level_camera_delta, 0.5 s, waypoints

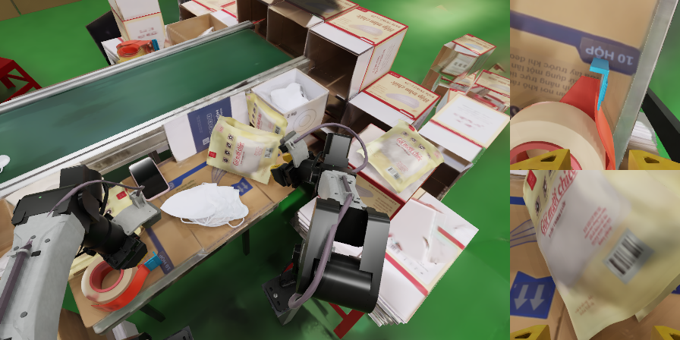R 75 606 475, -63 48 61, 69 0 72, 44. L -261 587 220, 12 98 14, 81 -2 -58, 26. Camera 726, 1 80 60, 100 -1 0

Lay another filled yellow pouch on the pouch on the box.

R495537508496494499501 L500500500500500500501
